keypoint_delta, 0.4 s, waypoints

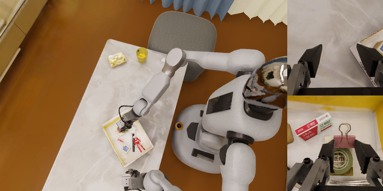R -156 1304 180, -51 79 -33, -53 1 85, 31. L -87 1136 -117, -50 87 -3, -5 1 100, 58. Camera 1360, 1 95 31, 100 -1 0

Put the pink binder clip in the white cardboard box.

R496508498507500489493501511 L500500500500500504500500495
